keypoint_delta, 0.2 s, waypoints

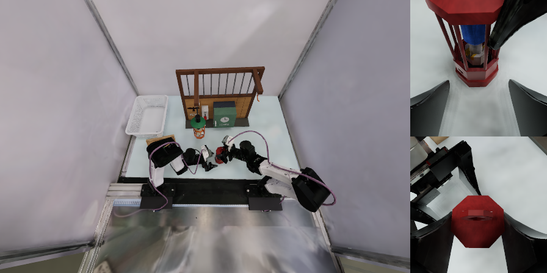R 72 848 386, -82 34 46, 49 3 87, 57. L 37 927 370, 94 24 24, 25 0 -97, 84. Camera 961, -2 86 50, 100 2 0

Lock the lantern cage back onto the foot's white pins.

R500500500520501535480499465 L522509506502499499497499507
